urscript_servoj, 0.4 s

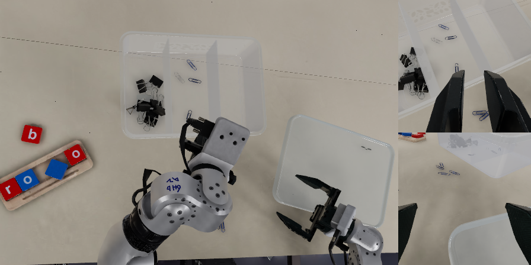R joints -1 -39 -11 -3 28 1 65, 242 -148 56, 51 84 -20, 85 -52 1, 82. L joints -66 26 -9 1 -112 81 82, 355 43 142, 67 -28 -69, -38 -93 0, 18. Camera 293 208 700, 11 -25 -96, 0 -97 25
servoj([-0.0109, -0.6722, -0.1936, -0.0502, 0.4875, 0.0237, 1.1326]) # right
rq_move(0) # right
servoj([-1.1530, 0.4528, -0.1496, 0.0247, -1.9529, 1.4112, 1.4358]) # left
rq_move(198) # left

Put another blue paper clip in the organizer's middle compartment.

servoj([-0.9921, 0.4746, -0.1971, -0.2049, -1.9346, 1.4034, 1.3508]) # left
